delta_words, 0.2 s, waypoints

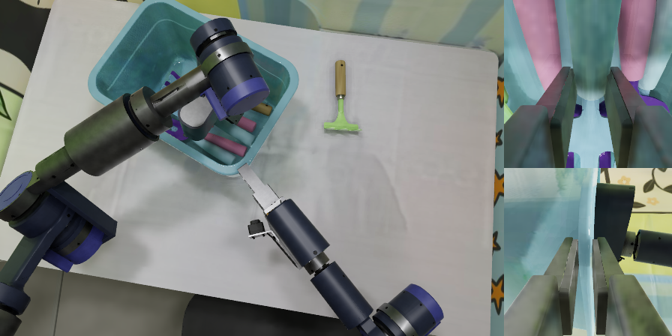R -33 602 123, -60 9 80, -5 -100 7, 8. L -110 728 267, -15 99 3, -50 -5 -86, 16. Camera 780, -4 98 22, 100 4 0

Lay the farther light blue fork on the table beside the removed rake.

R right 0 tipaway 0 close 8 L up 54 away 1 cw 1 close 16
